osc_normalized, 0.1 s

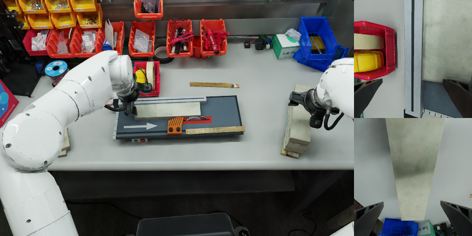R 504 -429 147, 43 -16 -89, 35 94 0, 80. L 625 157 88, 37 -3 -93, -93 2 -38, 81. Camera -19 0 874, 57 0 -82, -5 -100 -4

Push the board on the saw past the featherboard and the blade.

[0.000, 0.000, 0.000, 0.000, 0.000, 0.000, -0.99, -0.005, -0.096, 0.001, -0.010, -0.006, -0.003, -1.00]
